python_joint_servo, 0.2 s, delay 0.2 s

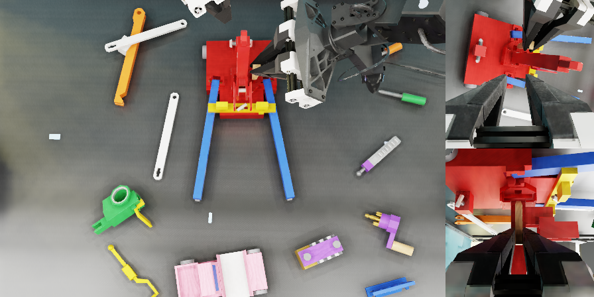R joints -28 8 35 74 26 81, 175 -46 81, -4 71 -70, -100 -4 1, 6. L joints 38 19 -1 -35 61 32, 223 7 163, -28 -51 -82, -87 -23 43, 18. Camera -149 -10 780, 27 2 -96, 3 -100 -1
right.servo_j([-0.495, 0.134, 0.615, 1.291, 0.461, 1.412])
right.gripper.move(0.006)
left.servo_j([0.660, 0.328, -0.026, -0.615, 1.069, 0.559])
left.gripper.move(0.018)

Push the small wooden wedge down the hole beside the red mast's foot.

right.servo_j([-0.499, 0.142, 0.618, 1.297, 0.463, 1.396])
right.gripper.move(0.000)
left.gripper.move(0.019)
